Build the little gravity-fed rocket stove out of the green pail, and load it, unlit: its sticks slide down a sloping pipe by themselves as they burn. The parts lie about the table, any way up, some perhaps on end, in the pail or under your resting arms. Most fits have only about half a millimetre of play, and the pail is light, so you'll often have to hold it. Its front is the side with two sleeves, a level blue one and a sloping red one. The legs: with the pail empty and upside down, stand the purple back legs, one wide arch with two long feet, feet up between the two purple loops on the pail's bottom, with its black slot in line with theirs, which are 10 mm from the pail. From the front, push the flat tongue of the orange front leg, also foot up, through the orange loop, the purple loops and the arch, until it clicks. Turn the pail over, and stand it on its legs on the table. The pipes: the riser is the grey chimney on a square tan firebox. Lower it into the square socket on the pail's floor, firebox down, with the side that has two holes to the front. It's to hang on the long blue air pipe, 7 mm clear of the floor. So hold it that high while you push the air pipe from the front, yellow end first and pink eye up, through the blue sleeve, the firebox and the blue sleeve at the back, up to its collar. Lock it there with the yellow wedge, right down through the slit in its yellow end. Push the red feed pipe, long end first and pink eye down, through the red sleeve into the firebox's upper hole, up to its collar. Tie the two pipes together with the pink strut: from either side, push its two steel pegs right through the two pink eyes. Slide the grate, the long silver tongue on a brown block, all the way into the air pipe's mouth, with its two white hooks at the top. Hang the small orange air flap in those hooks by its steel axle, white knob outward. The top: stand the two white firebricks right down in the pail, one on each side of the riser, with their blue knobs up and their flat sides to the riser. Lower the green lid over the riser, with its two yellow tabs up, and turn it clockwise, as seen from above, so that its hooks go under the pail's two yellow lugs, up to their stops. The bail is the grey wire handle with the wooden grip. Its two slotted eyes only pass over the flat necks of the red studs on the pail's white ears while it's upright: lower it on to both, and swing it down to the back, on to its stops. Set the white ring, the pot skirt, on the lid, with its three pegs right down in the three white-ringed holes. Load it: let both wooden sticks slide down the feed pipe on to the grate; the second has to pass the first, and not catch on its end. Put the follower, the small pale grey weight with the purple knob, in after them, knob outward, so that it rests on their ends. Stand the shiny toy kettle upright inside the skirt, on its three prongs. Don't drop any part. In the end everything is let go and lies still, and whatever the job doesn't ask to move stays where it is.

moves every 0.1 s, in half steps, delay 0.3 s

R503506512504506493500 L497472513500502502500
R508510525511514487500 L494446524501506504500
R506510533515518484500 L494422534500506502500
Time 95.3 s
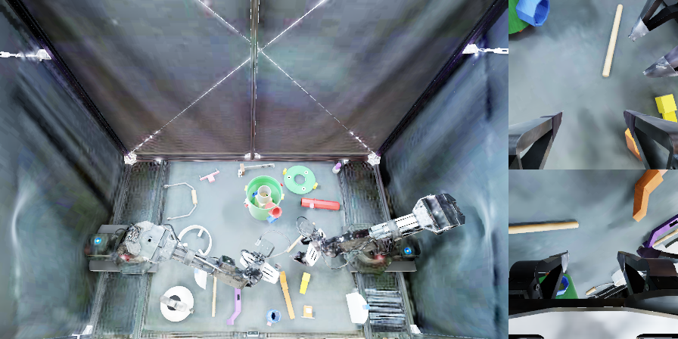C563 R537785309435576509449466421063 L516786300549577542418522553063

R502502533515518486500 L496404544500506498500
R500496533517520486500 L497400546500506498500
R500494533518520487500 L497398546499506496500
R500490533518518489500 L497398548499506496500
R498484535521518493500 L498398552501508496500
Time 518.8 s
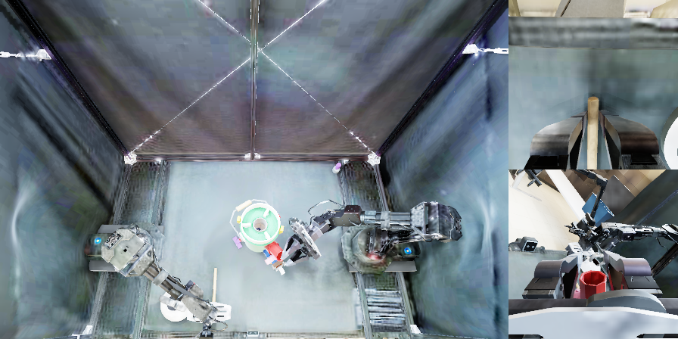C563 R522743291421513440449430551027 L459806256499600499600501501009

R504504499 L503496497
R504504499 L502496500
R504504499 L502496500
R504504499 L504496499
R504504499 L504496499
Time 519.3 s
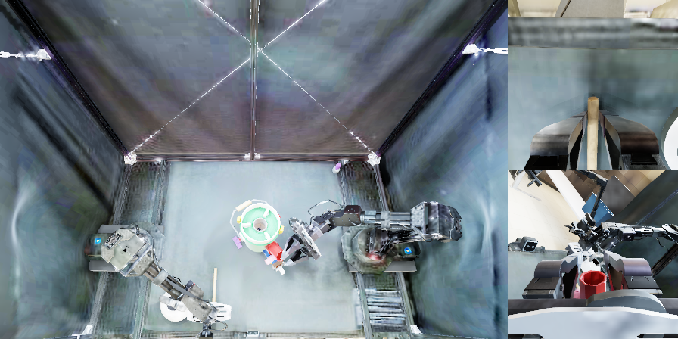C563 R522743291421513440449430551027 L459806256499600499600501501009

R504504499 L504496499
R504504499 L504496499
R504504499 L504496499
R519502512 L504496499
R534498522 L504496499
R561500549509500502500
R580504567519498503500
R583522585547492505500
R576540592570484508500
R570546594584476508517 L508474500
R567546597586474508517 L512448499
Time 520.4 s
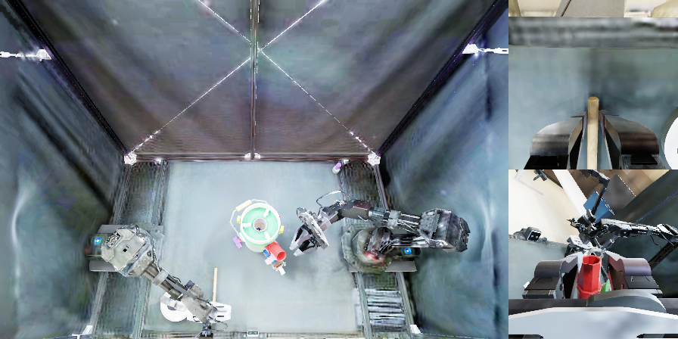C563 R533743304422519441451423540027 L460806256499600499600501501009

R568546599583470504511 L543420500500492490492
R566546599581466503500 L571406503500486482492
R566546599578462499500 L596404505499478471492
R564546600576460498500 L607406509498472467492
R564544602573458494500 L608402511498472466492
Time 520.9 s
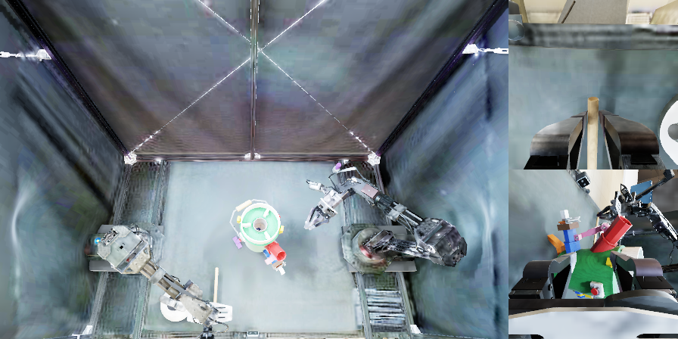C563 R548753326431552449456415473044 L465795255504600499600496504009

R565544604570456491500 L604398512495472464492
R565544604567452488500 L598392513495474464492
R565544604564448484500 L594386514494474467492
R564544602561446481500 L590382515492474467492
R565544604558444477500 L589380517492474467492
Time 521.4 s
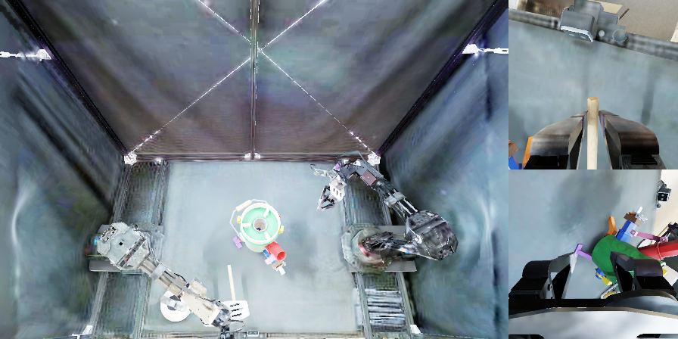C563 R560761346447577464471444423044 L484777255526597500594475522009

R565544604553442474500 L585382520492476467492
R565544605551442471500 L583386521492476467492
R565542604546440468500 L583394521490474467492
R565542604540438463500 L584396523490474467492
R567542605536438460500 L585394526488474466492
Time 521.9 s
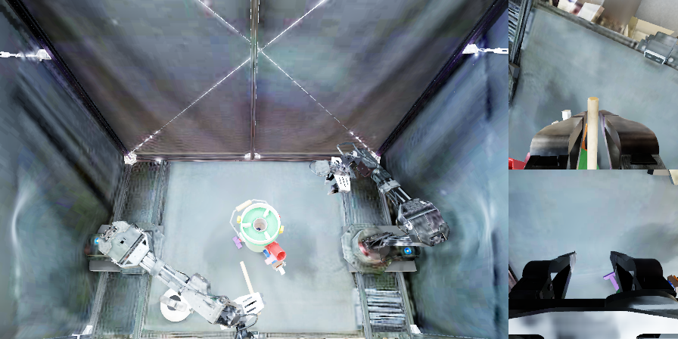C563 R576772371475596488513491401044 L504748257552586501578453542009

R567542605531436457500 L585396528487474462492
R554534586524448463500 L589398534483472457492
R543524566517460469500 L593402537480470451492
R533518550510470475500 L588430540477472450492
R528516540507474478500 L580458542478474452492
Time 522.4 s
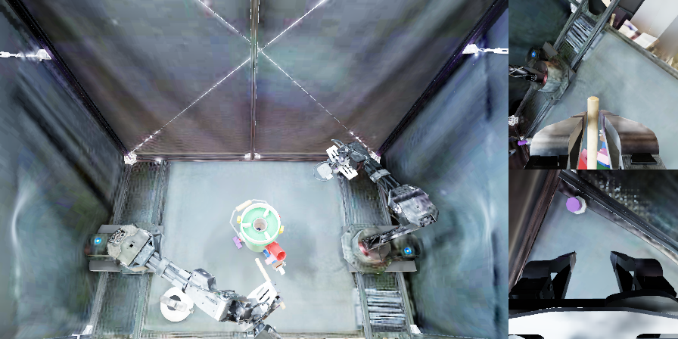C563 R590781393504599509558505419044 L521723261573569504553441561009

R522512530506480484500 L565492540484480459492
R516508523505484488500 L550522535488484466492
R509504512502492493500 L529528528495490479492
R505502503 L512518524499496486492
L502500518500498492492
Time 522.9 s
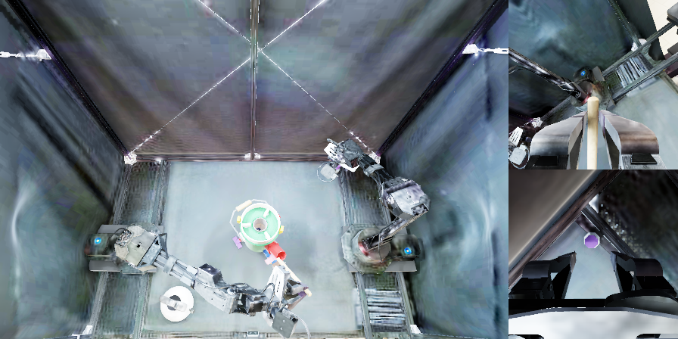C563 R596784402517597517573500431044 L537715267590542510519442579009

L502496516
L499494515
L501494512
L501494512
L501494512
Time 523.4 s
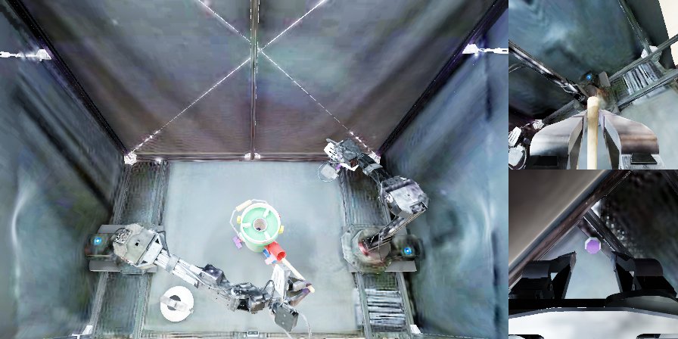C563 R596785403518597518573499432044 L538718269592538511514442580009

L501494512
L501494512
L501494512
L501494512
L500494510
L499496506
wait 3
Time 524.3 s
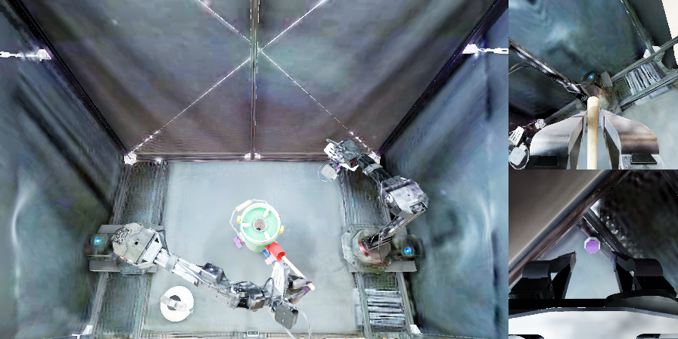C563 R596785403518597518573499432044 L538717270592537512513441580009

hold
L496510507499502502492
L491520515
L491520521
L491520521
L489520523
L488524526
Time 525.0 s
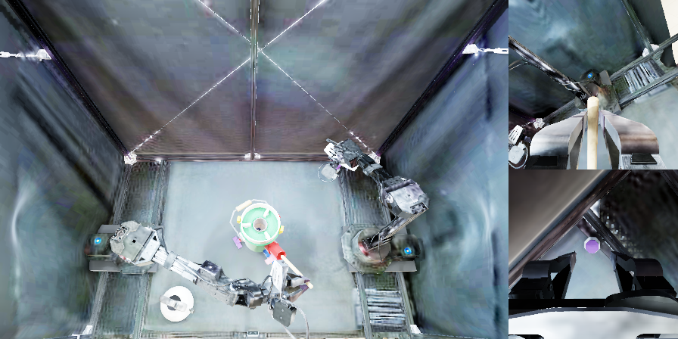C563 R596785403518597518573499432044 L537719272592538511514442580009

L488524526
L489524523
L492522516
L495514512
L497516511
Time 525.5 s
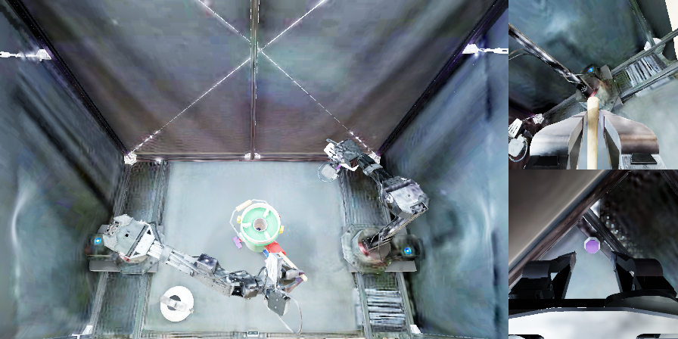C563 R596784403518597518573499432044 L534723277592538510514443581009

L497514511
L498514515
L497516513
L495516514
L497514511
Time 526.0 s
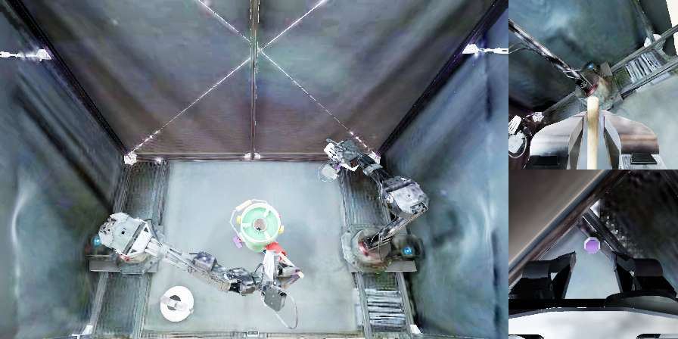C563 R596784403518597518573499432044 L532726280592537510515442580009

L500510508
L503506505
L503506503
L503506503
L503506503
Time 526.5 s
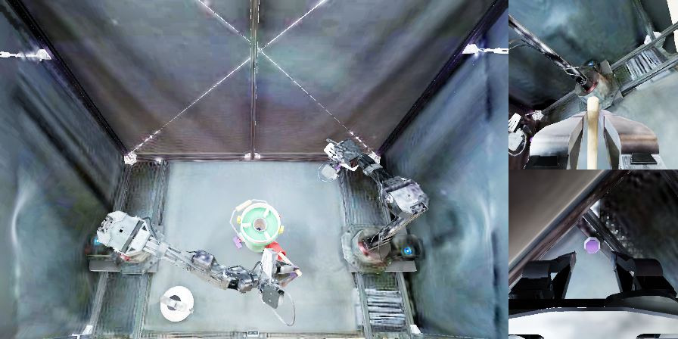C563 R596784403518597518573499432044 L532727281592537510515442580009

L503506503
L503506503
L503504503
L503504503
L503504503
L503504503
L503504503
L502504501
L502504501
L502504501
L503504503
L500502502
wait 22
L493526514
L488548526
L486546528
L484532527
L482522519
L483520514
